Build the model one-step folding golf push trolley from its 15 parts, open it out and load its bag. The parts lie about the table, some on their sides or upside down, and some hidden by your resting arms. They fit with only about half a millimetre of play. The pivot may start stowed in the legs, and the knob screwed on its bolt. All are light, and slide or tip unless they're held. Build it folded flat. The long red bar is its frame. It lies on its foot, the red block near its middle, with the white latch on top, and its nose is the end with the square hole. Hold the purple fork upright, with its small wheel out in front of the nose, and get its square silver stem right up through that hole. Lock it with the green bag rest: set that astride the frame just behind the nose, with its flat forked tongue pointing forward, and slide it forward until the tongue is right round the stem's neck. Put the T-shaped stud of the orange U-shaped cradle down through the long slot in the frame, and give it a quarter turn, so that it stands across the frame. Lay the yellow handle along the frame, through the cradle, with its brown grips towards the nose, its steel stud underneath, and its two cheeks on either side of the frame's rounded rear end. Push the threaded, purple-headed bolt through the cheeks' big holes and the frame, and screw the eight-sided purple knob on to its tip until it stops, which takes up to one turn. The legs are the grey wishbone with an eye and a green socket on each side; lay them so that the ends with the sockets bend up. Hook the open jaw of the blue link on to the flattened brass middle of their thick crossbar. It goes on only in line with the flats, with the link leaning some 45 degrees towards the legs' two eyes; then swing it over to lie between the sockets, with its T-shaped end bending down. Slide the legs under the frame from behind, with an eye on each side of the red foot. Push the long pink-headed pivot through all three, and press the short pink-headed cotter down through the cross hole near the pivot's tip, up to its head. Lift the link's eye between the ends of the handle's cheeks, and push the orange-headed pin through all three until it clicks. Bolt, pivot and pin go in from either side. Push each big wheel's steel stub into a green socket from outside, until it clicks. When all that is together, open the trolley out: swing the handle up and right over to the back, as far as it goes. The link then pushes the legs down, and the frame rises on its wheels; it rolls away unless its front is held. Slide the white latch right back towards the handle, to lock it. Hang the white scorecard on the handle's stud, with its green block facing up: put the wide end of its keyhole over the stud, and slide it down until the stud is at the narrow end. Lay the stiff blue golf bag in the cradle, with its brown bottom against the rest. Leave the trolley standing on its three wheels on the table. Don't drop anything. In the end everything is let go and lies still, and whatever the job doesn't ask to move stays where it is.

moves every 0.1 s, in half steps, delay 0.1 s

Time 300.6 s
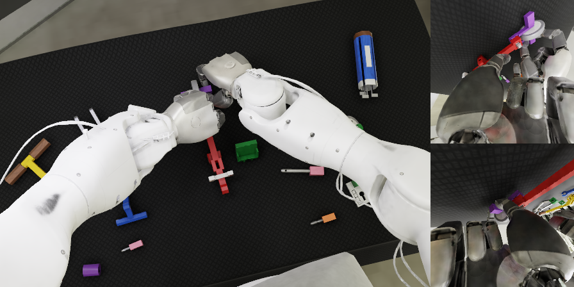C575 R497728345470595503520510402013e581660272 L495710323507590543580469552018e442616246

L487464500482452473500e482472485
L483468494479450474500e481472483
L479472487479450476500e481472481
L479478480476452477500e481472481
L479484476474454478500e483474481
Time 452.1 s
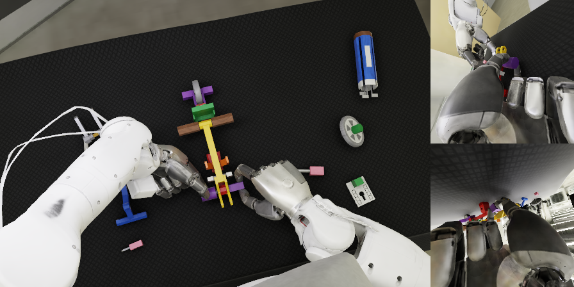C575 R516723287445582515516528405011e623682223 L496724283569532435484594530022e440632245

R499498502490500499491 L499498502535500508490
R499498502490500499491 L499498502533498507490
R500498500491500497491 L499498502533498507490
R500498500491500497491 L499498502535500508490
R497498501488500498491 L499500502535500510490
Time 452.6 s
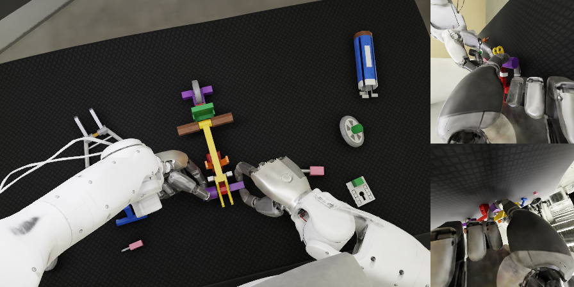C575 R516723288447585508517519403011e622682225 L497724283565557450477577559022e433624241

R497500501488502498491 L497500501533500509490
R500498500490500499491 L498500499533500507490
R500498500491500497491 L500500500533498507490
R500498500491500497491 L500500500533498509490
R500498500490500499491 L500498500535500510490
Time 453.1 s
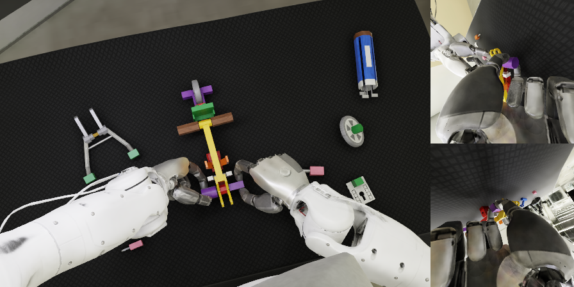C575 R516723288449586500516510402011e621683226 L497724283560575472471552580022e429620237

R500498500490500499491 L500500500535500510490
R498500499489500496491 L499500502533500509490
R498500499489500496491e482514490 L499500502533500509490
R500500500490500499491e482516485 L500500500533498507490
R499500497490500499491 L501502498533498507490
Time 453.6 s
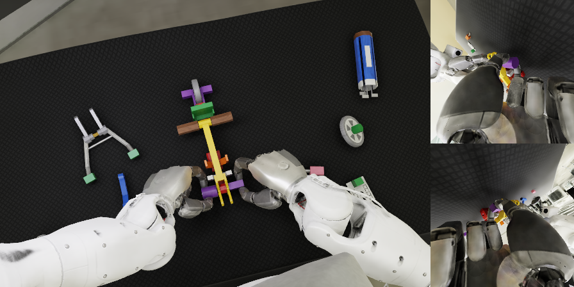C575 R516723288451587492516500401011e619684226 L497724284553585499468521592022e429620237

R499500497492500497491 L501502498520500505490
hold
hold
hold
L500500500500500500514
L500500500500500500512
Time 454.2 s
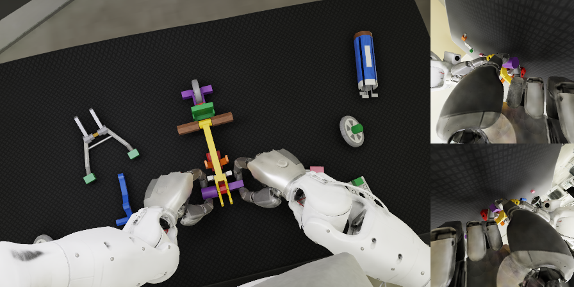C575 R516723288452587490516497401011e617685226 L497724283552585507468512594022e430621238

L500500500500500500510
hold
hold
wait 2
R500500500506500502491 L500500500484500497500
R500500500509500503491 L500500500468500493500
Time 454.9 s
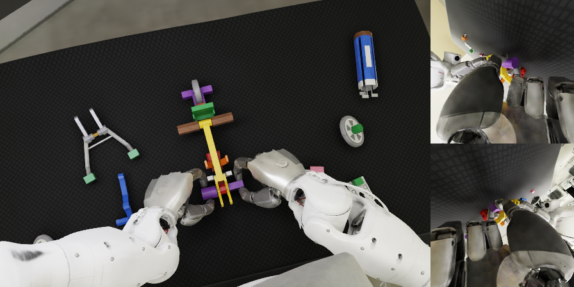C575 R515723288451587491516499401011e618685225 L497725283552585502468518593030e430620238

R502502501512500502491 L499498502465500490500
R502500501512500502491 L499498502465500490500
R503500499512500502491e501502484 L497498501465500492500
R501500498512498502491e501502484 L499498502465502490500
R500502500509500503491 L502498501465502490500
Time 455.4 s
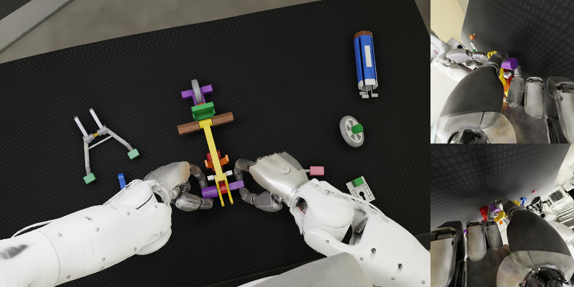C575 R516723288449586500517510402011e619685223 L496724283559576474471550581030e429620237

R500502500511500504491 L501498498465500492500
R500500500512500502491 L500498500465500490500
R502500501510500501491 L500500500463500490500
R502502501511500504491 L503500499463502490500
R501502498511500504491e514490509 L503500499465502492500
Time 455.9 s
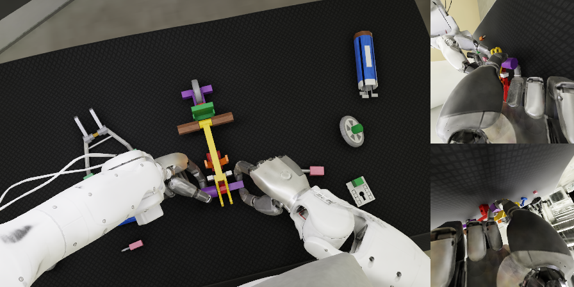C575 R515723288446584509516520403011e620684221 L496724283565557450478577559030e433623240

R501502498512500502491e514488513 L503500499465500492500
R503500503512500502491 L503500499465500490500
R502500501512500502491 L501500498465502490500
R501502498512500502491 L501500498463502491500
R502502501 L503500499479500495490
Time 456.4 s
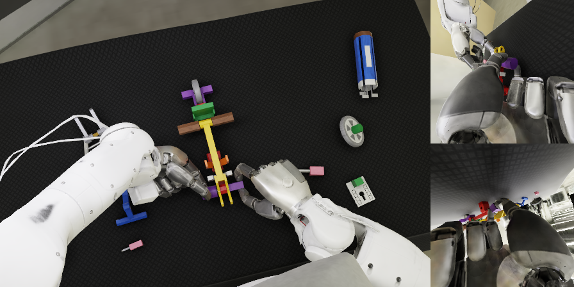C575 R515723288444581518515531406011e622683222 L496724283569531434485594529030e439630245

Re507494511 L503500499496500499490
Re506494513
hold
hold
hold
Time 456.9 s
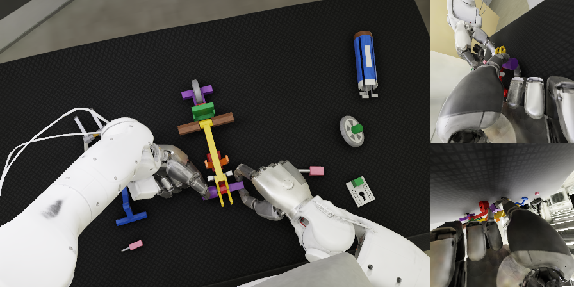C575 R516723288444581518515532406011e623682223 L496724283569530434485595528022e440631245

R500500500494500498491 L500500500516500503500
R500500500491500497491 L502500501532500507500
R500498500490500499491 L499498502535498508500
R500498500488500498491 L499498502537498509500
R500498500489500496491 L499500502537500510500
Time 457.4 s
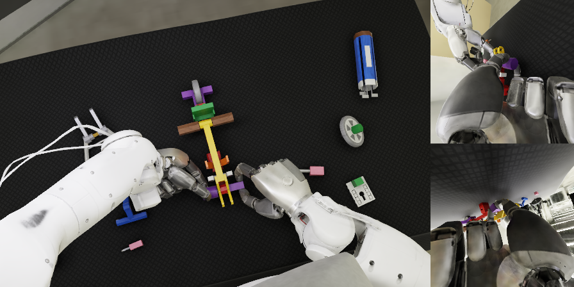C575 R516723288446583511516523404011e623682224 L497724283567550445480584551022e435626242

R499500502489500496491 L497500501535500510500
R497500501488500498491 L497498501535500508500
R500498500490500499491 L497498501535498508500
R500500500490500499491 L499500502535498508500
R500500500489500496491 L499500502535500510500
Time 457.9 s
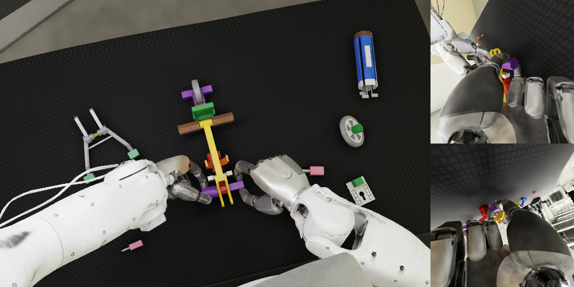C575 R516723288448585503516513402011e621682225 L497724283562571466473560575022e430621238

R500500500489500496491 L497500501537500510500
R500500500488500498491 L497500501537498509500
R500500500488500498491 L497500501535498508500
R500500500491500497491 L500500500535498510500
R499500502491500497491e481514489 L500502500535498510500
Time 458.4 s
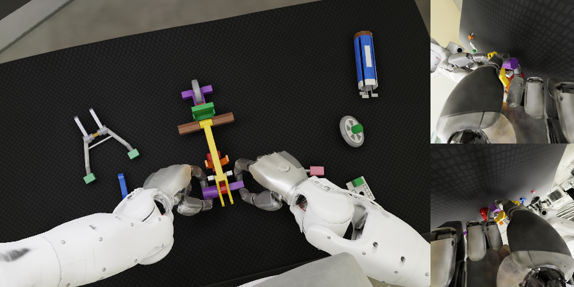C575 R516723288451587494517502401011e620683227 L497724283555583493469528591022e428620237

R499500502488500498491e477518486 L498502499535500510500
R498500499492500499491 L498502499519500507500
Le495508496
Le492506493
hold
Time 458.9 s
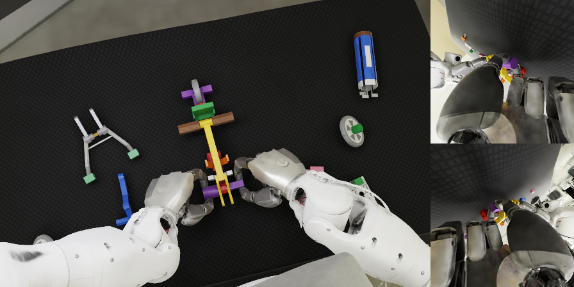C575 R516723288452587489517497401011e617685225 L497724283551586507468512594022e430621238

hold
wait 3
L500500500500500500511
L500500500500500500511
L501500498500500500505
hold
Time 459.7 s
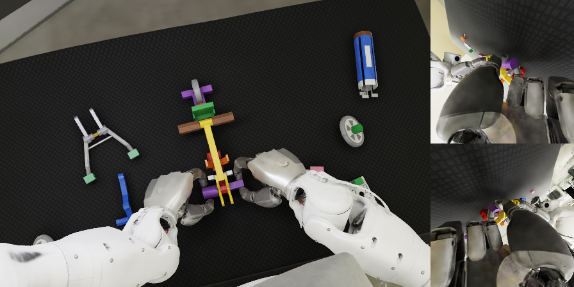C575 R516723288452587489517497401011e617685225 L497724283551586506467512594029e429621237

hold
hold
R501500498506500500491 L502500501485500495500
R501500498510500501491 L502500501469500491500
R499500497509500503491 L497498501467500493500
R498500499509500503491e498504482 L499498502467500491500
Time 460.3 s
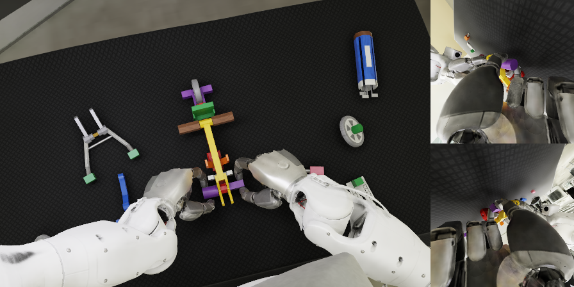C575 R516723288451587494516503401011e618685224 L497725283555583491468531590030e428621236

R498500499509500503491e498504482 L500498500465500490500
R499500497509500503491 L501498498465500492500
R501500498510500501491 L502498501467500491500
R501500498510500501491 L502500501467500491500
R499500497509498503491 L501500498467500493500
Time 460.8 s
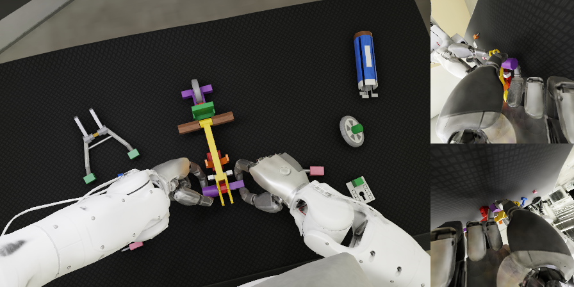C575 R516723288449586503516512402011e619685221 L497724283562571466472560575030e429621237

R499500497509498503491 L500500500467502493500
R500502500510500501491 L500500500465502490500
R500502500510500501491 L503500499465500490500
R501500498509500503491e513490511 L503500499465500492500
R501500498509500503491e514488513 L503500499465500492500
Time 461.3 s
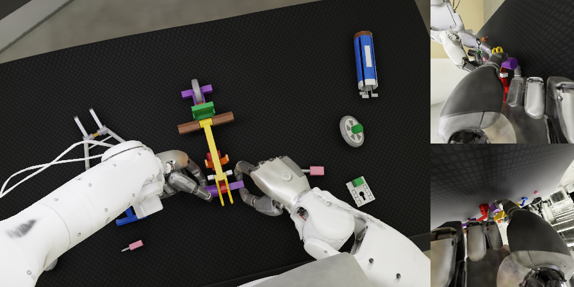C575 R516723288446584510516522404011e620684220 L497724284566551445478583551030e434626242

R500500500510500501491 L503500499467500491500
R500500500510500501491 L503500499467502491500
R501502498509500503491 L503500499465502492500
R499502497509498503491 L503500497465500492500
Re508492513 L503502497480500495490
